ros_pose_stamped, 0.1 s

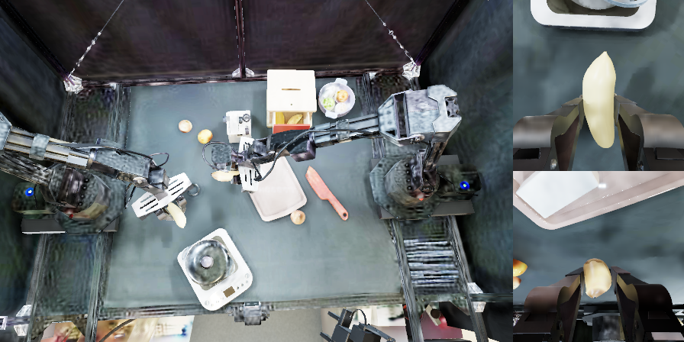R 39 36 83, 0 52 -85, -100 0 0, 26. L -66 196 90, -17 -12 -98, -54 84 -1, 22. Camera -284 -14 951, 36 -1 -93, -5 -100 0
right_pose: {position: {x: 0.0391, y: 0.0363, z: 0.0834}, orientation: {x: -0.679, y: 0.682, z: 0.192, w: 0.192}}
right_gripper: {position: 0.0260}
left_pose: {position: {x: -0.0661, y: 0.1958, z: 0.0896}, orientation: {x: 0.280, y: -0.954, z: 0.033, w: 0.100}}
left_gripper: {position: 0.0216}

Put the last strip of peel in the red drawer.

right_pose: {position: {x: 0.0365, y: 0.0370, z: 0.0846}, orientation: {x: -0.680, y: 0.680, z: 0.195, w: 0.193}}
right_gripper: {position: 0.0180}
left_pose: {position: {x: -0.0660, y: 0.1958, z: 0.0896}, orientation: {x: 0.281, y: -0.954, z: 0.033, w: 0.100}}
left_gripper: {position: 0.0113}
